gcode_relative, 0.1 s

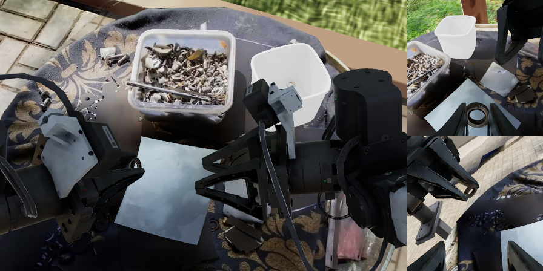R 289 -34 148, -4 98 -20, 86 -7 -51, 49. L 286 60 159, 54 -74 -40, -82 -56 -9, 19. Camera 14 -54 699, 51 5 -86, 8 -100 -1

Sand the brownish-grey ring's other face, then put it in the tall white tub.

T1 G91 G1 X-3.7 Y0.0 Z5.5 A1.0 B3.3 C0.3 S49.9
T2 G91 G1 X-4.5 Y0.2 Z6.2 A-1.8 B-2.6 C-2.4 S15.5
